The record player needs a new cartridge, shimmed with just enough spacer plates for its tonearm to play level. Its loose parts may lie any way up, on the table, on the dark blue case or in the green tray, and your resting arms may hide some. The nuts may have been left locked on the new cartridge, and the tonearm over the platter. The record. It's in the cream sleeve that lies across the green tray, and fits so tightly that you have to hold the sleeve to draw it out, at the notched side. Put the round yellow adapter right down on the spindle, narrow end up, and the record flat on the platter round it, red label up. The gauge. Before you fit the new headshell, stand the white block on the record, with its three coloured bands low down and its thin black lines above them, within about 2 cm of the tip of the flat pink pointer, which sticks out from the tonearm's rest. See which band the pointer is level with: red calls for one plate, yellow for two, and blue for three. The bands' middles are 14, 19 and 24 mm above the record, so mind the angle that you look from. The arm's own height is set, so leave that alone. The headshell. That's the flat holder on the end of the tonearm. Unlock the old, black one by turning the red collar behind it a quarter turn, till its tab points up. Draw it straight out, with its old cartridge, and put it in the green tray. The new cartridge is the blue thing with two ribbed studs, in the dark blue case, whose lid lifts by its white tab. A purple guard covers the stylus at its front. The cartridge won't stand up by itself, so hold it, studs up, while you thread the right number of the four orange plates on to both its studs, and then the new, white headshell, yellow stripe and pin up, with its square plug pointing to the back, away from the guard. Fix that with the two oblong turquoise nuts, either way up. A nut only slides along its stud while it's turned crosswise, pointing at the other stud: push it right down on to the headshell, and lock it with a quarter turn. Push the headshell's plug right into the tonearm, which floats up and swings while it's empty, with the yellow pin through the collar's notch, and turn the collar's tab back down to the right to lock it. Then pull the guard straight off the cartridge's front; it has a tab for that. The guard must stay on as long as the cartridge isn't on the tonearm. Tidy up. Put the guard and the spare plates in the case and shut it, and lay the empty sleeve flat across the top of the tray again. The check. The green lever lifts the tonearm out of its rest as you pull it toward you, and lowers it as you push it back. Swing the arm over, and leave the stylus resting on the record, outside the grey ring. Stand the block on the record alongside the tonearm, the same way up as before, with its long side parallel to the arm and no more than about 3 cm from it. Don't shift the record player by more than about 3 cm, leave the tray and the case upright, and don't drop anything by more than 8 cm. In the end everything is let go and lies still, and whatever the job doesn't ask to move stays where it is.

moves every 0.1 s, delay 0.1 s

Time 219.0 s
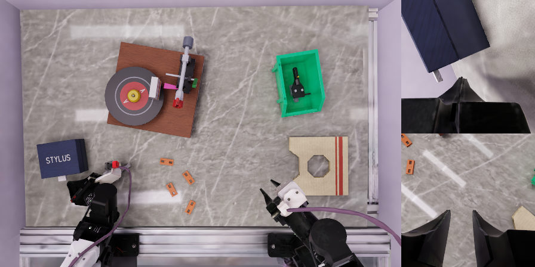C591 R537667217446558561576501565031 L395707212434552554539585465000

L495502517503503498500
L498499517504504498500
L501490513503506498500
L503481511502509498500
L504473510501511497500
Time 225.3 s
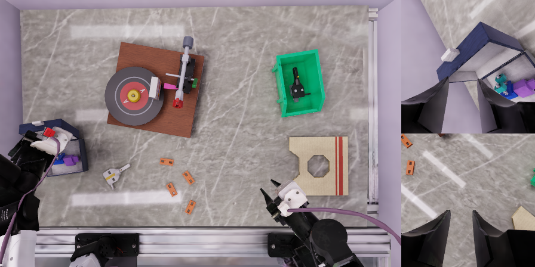C591 R537667217446558562576501565031 L388679247489570571570556456038

L496526487500477477500
L496525487500476477500
L496524487500476477500
L497525487500477477500
L497524487501477477500
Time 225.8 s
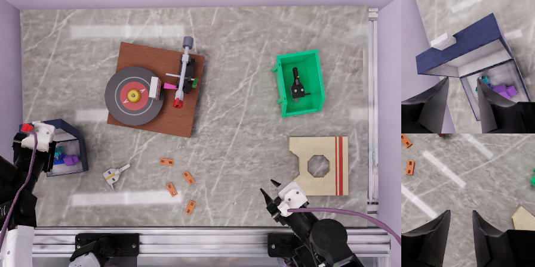C591 R537667217446558562576501565031 L386685244489572568590536477038

L498525487501477477500
L498524487501477477500
L498524488501477477500
L499519490501483483500
L500518492500487487500
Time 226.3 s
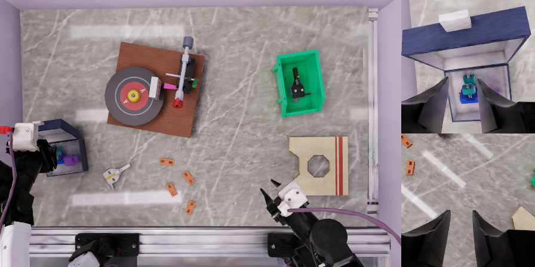C591 R537667217446558562576501565031 L385691241490574567599512502039

L501517493500491491500
L499517494500493493500
L499519493499494494500
L498518492499494494500
L498518492500494495500
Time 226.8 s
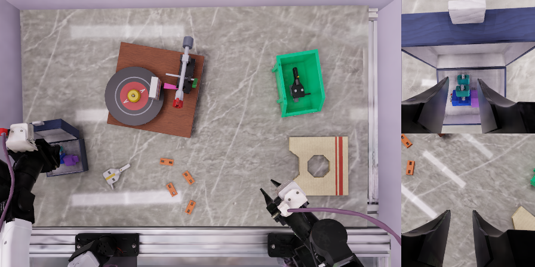C591 R537667217446558562576501565031 L385695241491574566599503510039

L498515492500495496500
L499512493499496497500
L498509494499497498500
L498508494499497498500
L498507494
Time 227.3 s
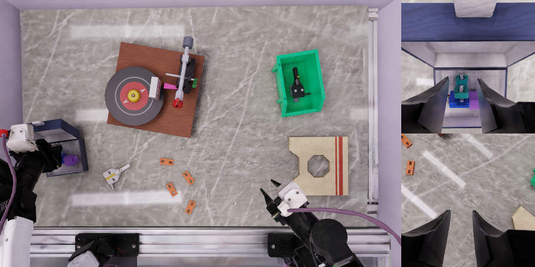C591 R537667217446558562576501565031 L385697240492574566599500513039

L498507494
L499507494
L500506495
L500504497
hold
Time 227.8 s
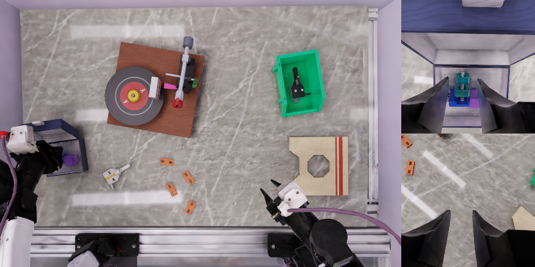C591 R537667217446558562576501565031 L385699239491575565599498515039

hold
hold
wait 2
L501504500502501501500
L501509499503501502500
L501509499503501502500
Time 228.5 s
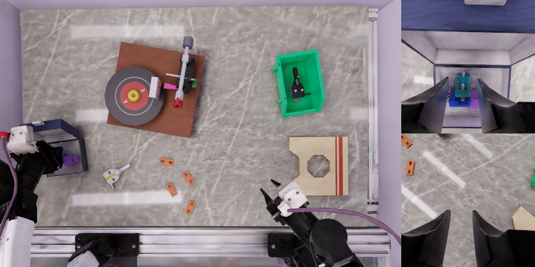C591 R537667217446558562576501565031 L385700238491575566599498515039

L499506501503500502500
L497502505504500502500
L497503505504500502500
L498504503503500502500
L498505502
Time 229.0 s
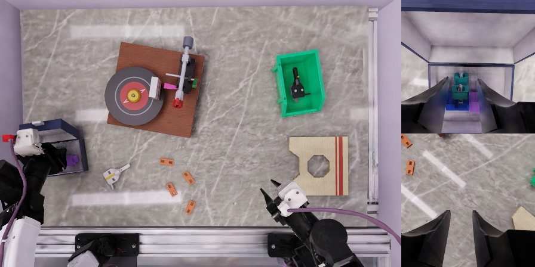C591 R537667217446558562576501565031 L386703238491573567599499515039

L498504503
L497503504
L498501503
L498499502
L499498502
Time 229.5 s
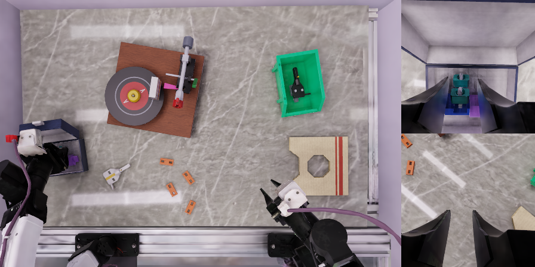C591 R537667217446558562576501565031 L385706238490573568599499515039

L499498501
hold
L499499501500500500462
L499499500500500500462
L499499500500500500474
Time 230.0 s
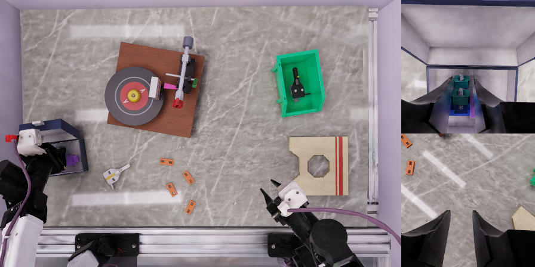C591 R537667217446558562576501565031 L385705238490572568599499515020

L500499500500500500481
L500499500500500500481
L500499501500500500481
L500486500
L500472500
L500458500
L498447503
L498457503
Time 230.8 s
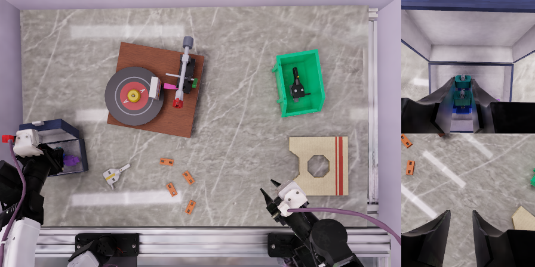C591 R537667217446558562576501565031 L385700238490573568599499515020

L500474500
L502491496
L502496497
L500493500
L499492502
